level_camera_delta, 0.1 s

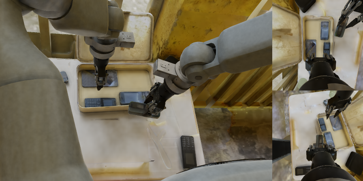R 184 784 428, -27 96 2, 9 1 100, 43. L 19 792 520, 1 100 0, 16 0 -99, 51. Camera 861, 16 83 53, 98 -19 0

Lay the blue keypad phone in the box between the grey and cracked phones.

R469500518501495501488 L465496505501493498523
